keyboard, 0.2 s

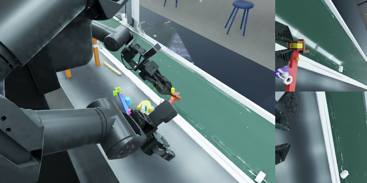R 112 626 399, 56 80 23, 38 0 -92, 30. L 149 618 696, 70 58 -42, -51 0 -86, 14. Camera 717, 0 66 75, 100 0 0

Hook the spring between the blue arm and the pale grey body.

R> a13 f11 s42 e4 L> a13 w6 q5 x14
